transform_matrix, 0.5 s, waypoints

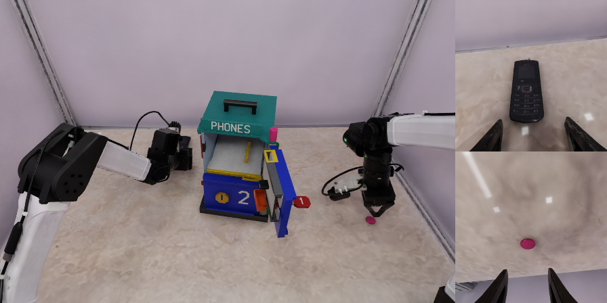R 308 -377 63, -5 -25 -97, 98 -18 0, 45. L 560 161 34, 86 -12 -49, -13 -99 1, 70. Camera -174 19 664, 76 -2 -65, -2 -100 0
right matrix: 0.177 0.983 -0.046 0.308 0.950 -0.183 -0.253 -0.377 -0.257 0.002 -0.966 0.063; gripper: 0.045
left matrix: 0.490 -0.131 0.862 0.560 -0.056 -0.991 -0.119 0.161 0.870 0.010 -0.493 0.034; gripper: 0.070

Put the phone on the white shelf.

right matrix: 0.175 0.983 -0.045 0.308 0.950 -0.181 -0.253 -0.377 -0.257 0.001 -0.966 0.063
left matrix: 0.492 -0.130 0.861 0.567 -0.062 -0.992 -0.114 0.168 0.868 0.003 -0.496 0.028; gripper: 0.071
